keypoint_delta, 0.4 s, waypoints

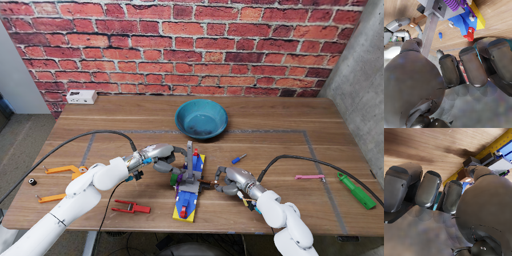R 93 826 440, -65 75 14, -21 0 -98, 13, tips -16 -145 244, -15 -166 244, -3 -137 150, 18 -140 143, 34 -151 127. L -28 746 467, 70 70 -13, 19 -1 98, 33, tips -46 144 238, -45 185 237, -19 146 142, 0 150 131, 19 159 122. Camera 890, 0 75 66, 100 0 0

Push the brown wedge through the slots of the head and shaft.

R496502502497499487503499512t500500500i500500500m500500500 L501508500502499505501499496t500500500i500500500
